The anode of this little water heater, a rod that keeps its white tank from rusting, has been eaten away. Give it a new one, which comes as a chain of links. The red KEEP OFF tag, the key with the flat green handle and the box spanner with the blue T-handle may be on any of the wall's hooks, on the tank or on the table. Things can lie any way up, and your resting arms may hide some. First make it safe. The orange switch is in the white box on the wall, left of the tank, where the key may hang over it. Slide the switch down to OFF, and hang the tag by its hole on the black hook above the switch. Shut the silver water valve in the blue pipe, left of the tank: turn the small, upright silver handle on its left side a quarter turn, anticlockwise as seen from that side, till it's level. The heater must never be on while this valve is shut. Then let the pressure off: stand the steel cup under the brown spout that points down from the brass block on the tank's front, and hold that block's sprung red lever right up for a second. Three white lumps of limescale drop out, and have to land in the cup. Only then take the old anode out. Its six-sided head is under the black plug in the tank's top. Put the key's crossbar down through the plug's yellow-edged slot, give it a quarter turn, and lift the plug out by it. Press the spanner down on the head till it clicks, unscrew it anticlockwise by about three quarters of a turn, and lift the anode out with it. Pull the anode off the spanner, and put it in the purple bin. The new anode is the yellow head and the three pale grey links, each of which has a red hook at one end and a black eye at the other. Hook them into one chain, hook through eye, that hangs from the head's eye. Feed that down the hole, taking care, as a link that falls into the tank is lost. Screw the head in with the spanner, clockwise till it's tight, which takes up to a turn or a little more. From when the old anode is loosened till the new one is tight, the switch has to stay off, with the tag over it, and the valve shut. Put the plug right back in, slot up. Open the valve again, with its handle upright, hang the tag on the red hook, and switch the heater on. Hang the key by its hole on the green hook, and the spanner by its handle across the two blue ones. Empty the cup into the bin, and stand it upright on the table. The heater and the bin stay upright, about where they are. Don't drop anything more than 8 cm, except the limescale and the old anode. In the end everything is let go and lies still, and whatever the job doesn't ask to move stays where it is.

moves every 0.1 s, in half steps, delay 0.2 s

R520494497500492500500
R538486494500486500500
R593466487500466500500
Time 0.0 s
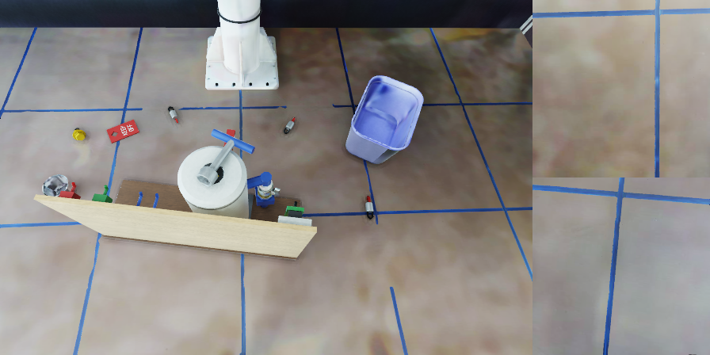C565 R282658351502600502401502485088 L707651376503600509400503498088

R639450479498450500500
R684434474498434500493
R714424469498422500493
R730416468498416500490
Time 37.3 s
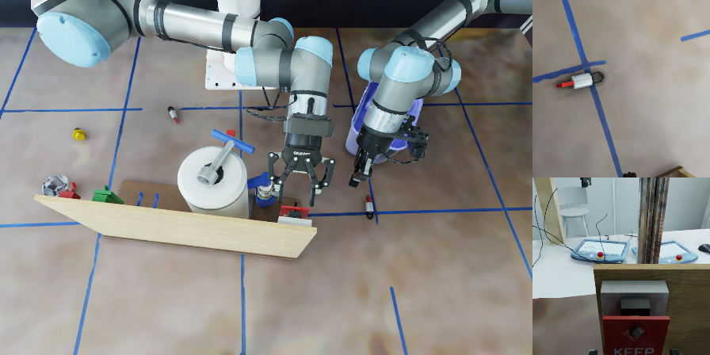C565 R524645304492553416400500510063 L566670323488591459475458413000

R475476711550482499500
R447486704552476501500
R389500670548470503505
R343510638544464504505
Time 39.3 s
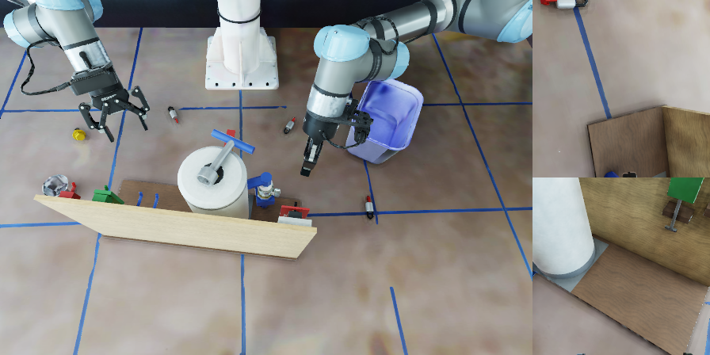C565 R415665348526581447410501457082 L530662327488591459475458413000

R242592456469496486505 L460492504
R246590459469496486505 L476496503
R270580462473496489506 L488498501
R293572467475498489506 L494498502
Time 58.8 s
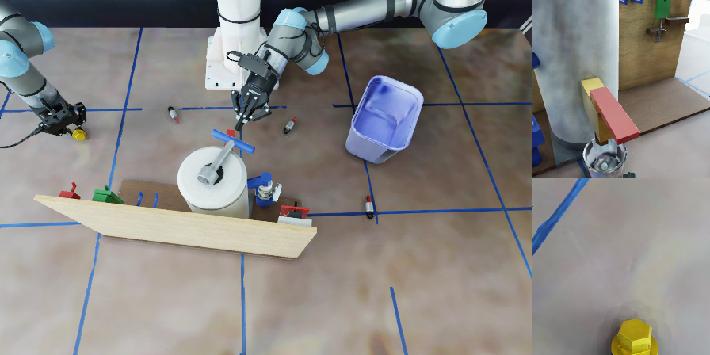C565 R358704379499600501424500435026 L489671364456554428415500552000

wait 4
R502462500 L506490494492502494500
R504424500 L513478491485504487500
R552412499500514500490 L529448481464508466500
R596414497500528500490 L542420472444512451500
R652436496500544500490 L556394465427516434500
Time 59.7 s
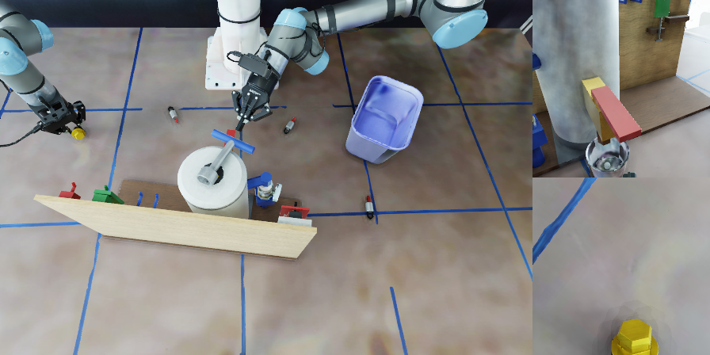C565 R359699379499600501424500435026 L491670364457553427415506553000

R695458492500556500490 L564376459414520421500
R721474494500562500490 L559372453408522417514
R737484494500566500490 L551374449406524415500
R743488495500568500490 L525392441408526417515
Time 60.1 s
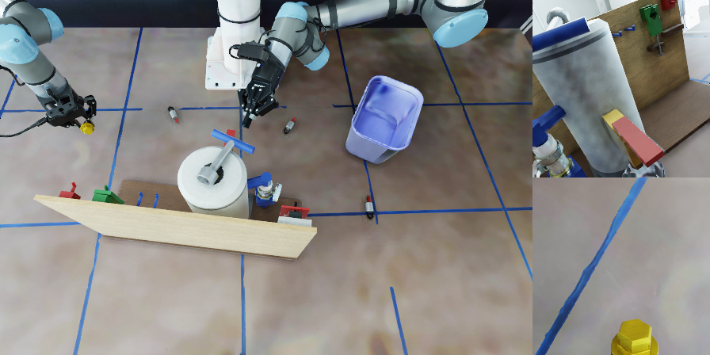C565 R377692378499600502413500451026 L497658359464539415427545551000

R747490495500568500490 L499406434412528417515
R749490495498568500490 L486412425410526417518
R747492495500570500490 L476414419406524415512
R737500494500566500490 L478416421404518417521
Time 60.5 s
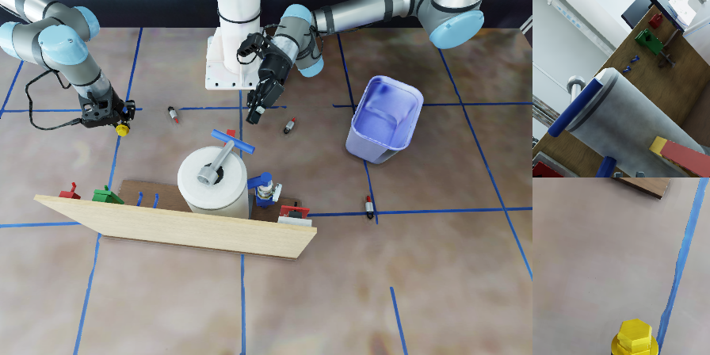C565 R407691377500600502403500477026 L499645352463518409454582535014

R725508496500564500490 L484416425404512421520
R672544497500548500490 L489434441425508440513
R622576498500534500490 L496452460446504457509
R574584500500520500490 L499470476467500474500
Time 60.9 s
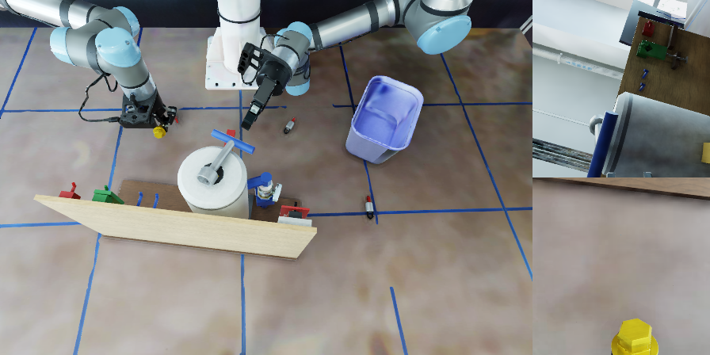C565 R435692376500600502400500504026 L497637344458497409485599504032

R540582500500512500490 L501482486483500487500
R520560501 L500490492492500494500
R510538501 L500494496
R504520500 L498496498
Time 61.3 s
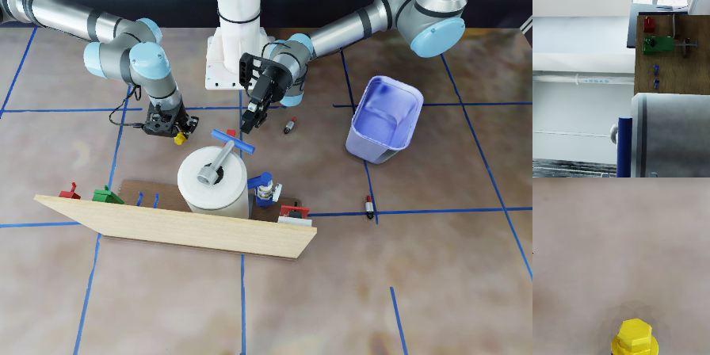C565 R443701376500600502401500513026 L497633341457490410495599491035

R502510500 L498496498
hold
hold
L500496498
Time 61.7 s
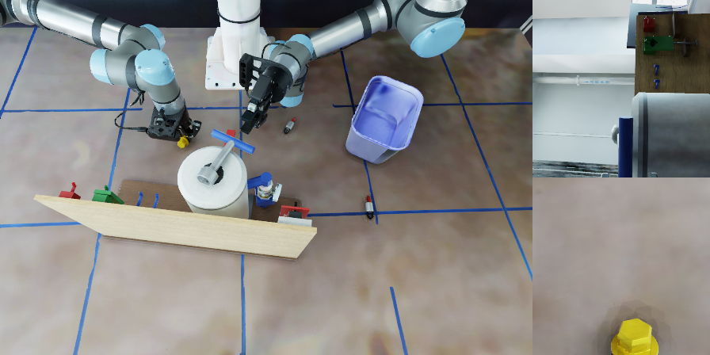C565 R444704376500600502401500513026 L496633341457490410496599491035

L500496498
hold
hold
hold
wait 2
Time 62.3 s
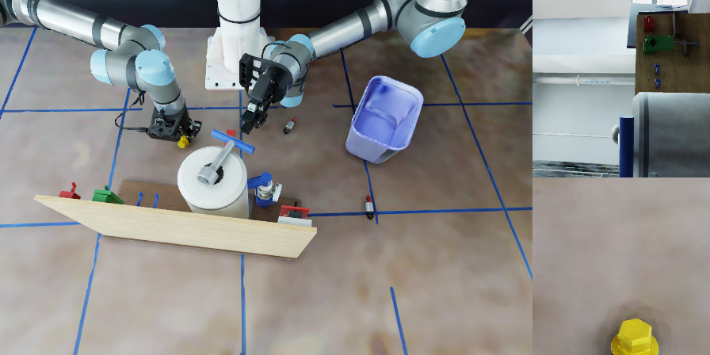C565 R444704376500600502401500513026 L497633341457490410496599490035

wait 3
R500500500500500500520 L491500483500498500500
R500500500500500500520 L484498467500496500500
R500500500500500500520 L475496449
R500500500500500500520 L469496436500494500500
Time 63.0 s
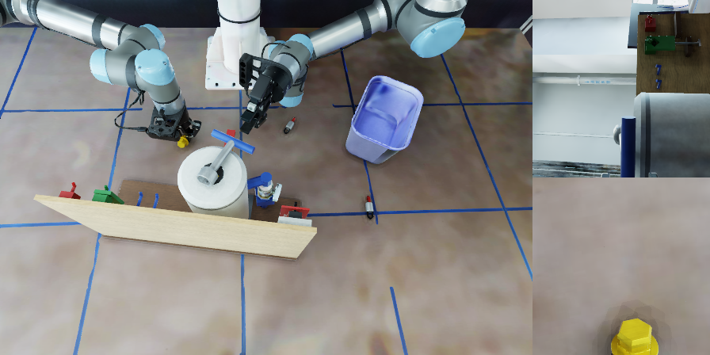C565 R444704376500600502401500513026 L496632340457489410496599490035

R500474498500500500519 L469496434
R500448498500500500505 L471496436
R499414484500480500500 L478498453
R496388468498460500500 L486498469
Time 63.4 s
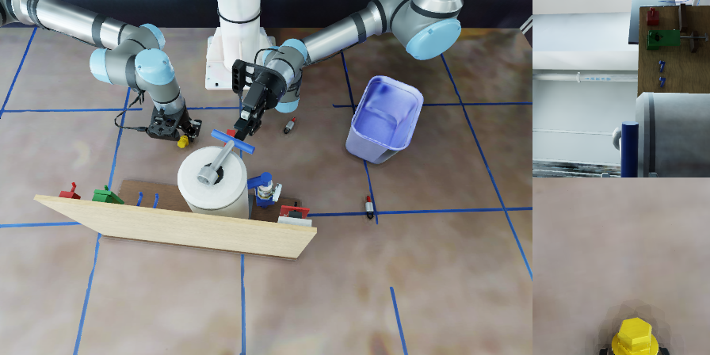C565 R444703376500600502401500513046 L492632332459489409496599490035

R493376444498424500500 L493500482
R492368421498394500500 L497502490
R487364409498372500500 L498502494500500500465
R485364401500358500500 L498502498500500500465
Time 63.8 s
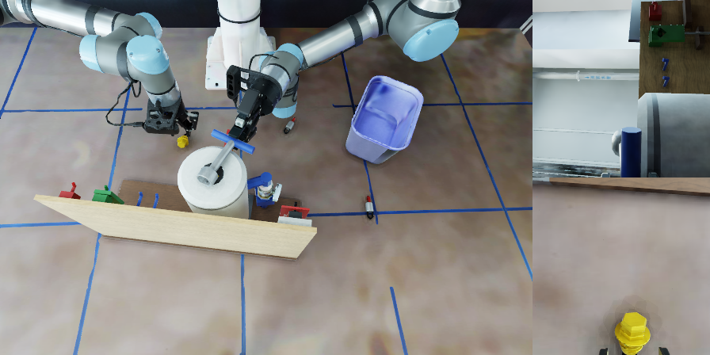C565 R443690372500600501400500492046 L491631329459489409496599490035

R481360403500352500500 L500502498500500500465
R477358405500348498500
R473352404500342498496 L500502500500500500475
R469346404500336498500 L500502500500500500484
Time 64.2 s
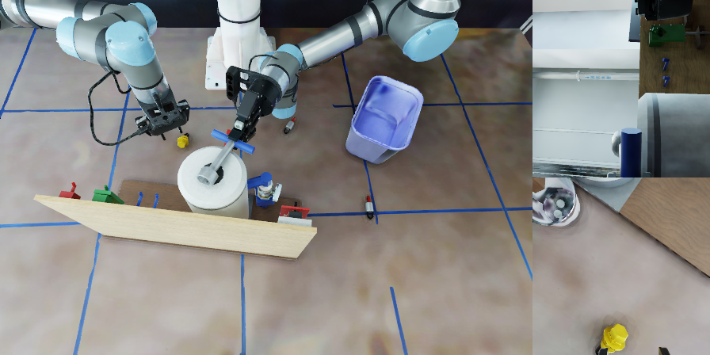C565 R441674360499600501421500439046 L491631329459489409495599490016

R468356394500334498500 L500502500500500500484
R468364382500332500490 L500502500500500500484
R469372370500332500500
R467376362500332500500
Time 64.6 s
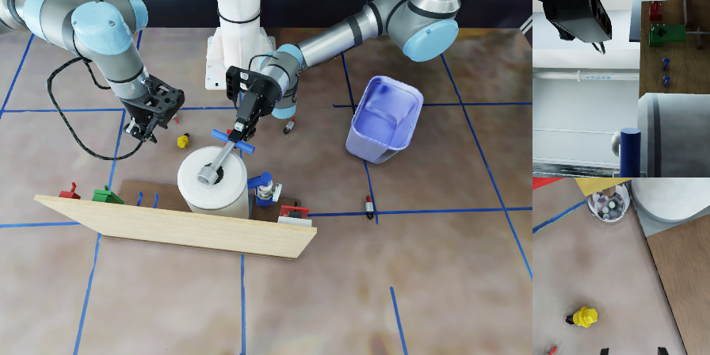C565 R438658350499600501470500404041 L491631329459489409495599490016

R466376356500330500500
R464374352502330500504
R460362348502322500506
R456352343502316498506
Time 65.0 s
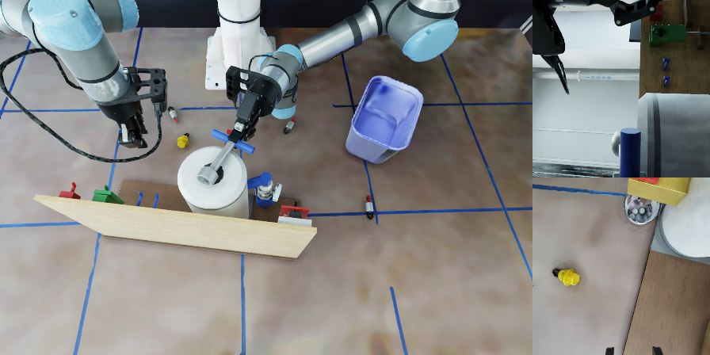C565 R435646337499600500529500404035 L491631329459489409495599490016

R455370333502318498506
R453388323500320498500
R457416332500342498500
R462444344500362498500
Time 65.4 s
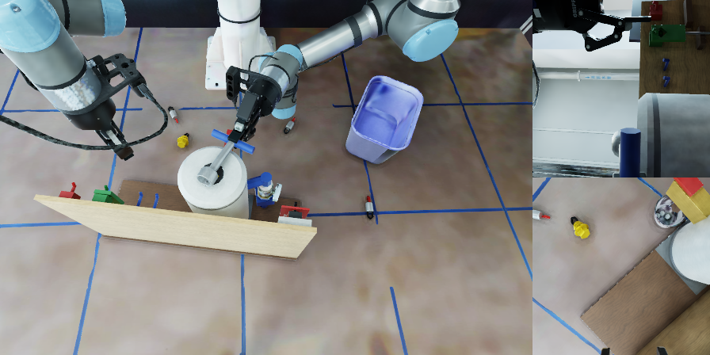C565 R431634322499600500577501436042 L491631329459489409495599490016

R470462376500396498500
R479476413500430498500
R489486449500462500500
R493492474500482500500
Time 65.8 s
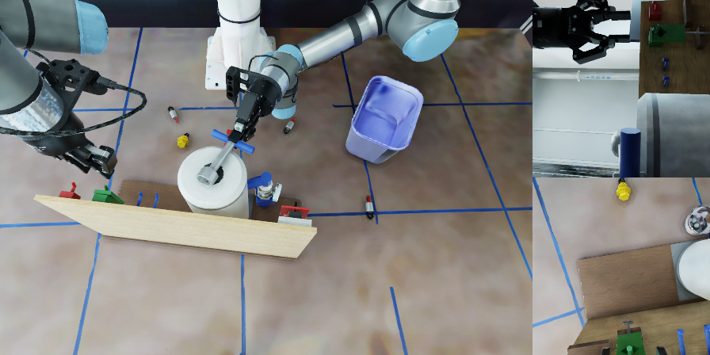C565 R427628306500600500598500482042 L490631329459489409495599490016

R497496486500492500500
R498496492
R500498494
R500498496
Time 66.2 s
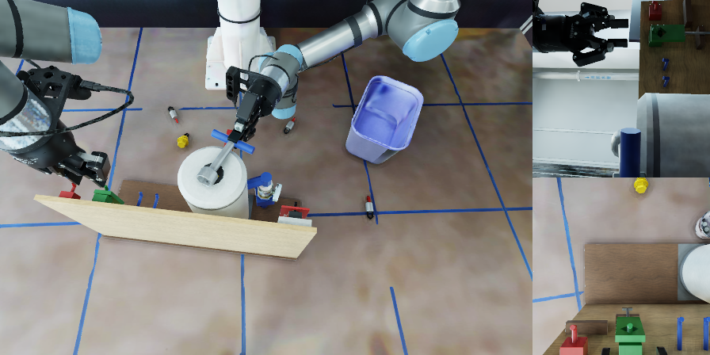C565 R426627303500600500599501490042 L490631329459489409495599490016

R500498496
R500498496
R500498496
R500498496
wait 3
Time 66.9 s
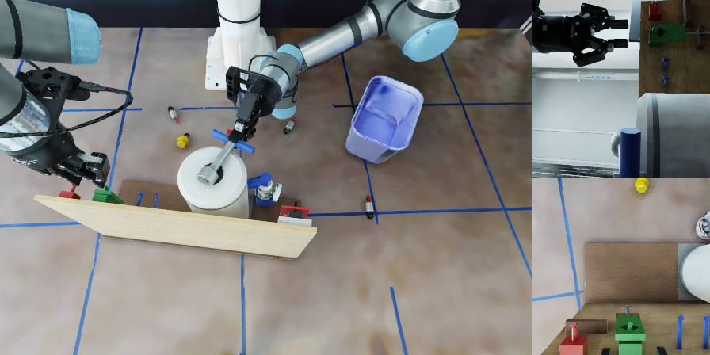C565 R426627303500600500600500490042 L491631329459489409495599490016

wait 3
R500520502 L500486500
R500540502 L500472500
R498568502 L512440505514498495490
R498592502 L524410509529498489490
R498592502 L544394510547496484490
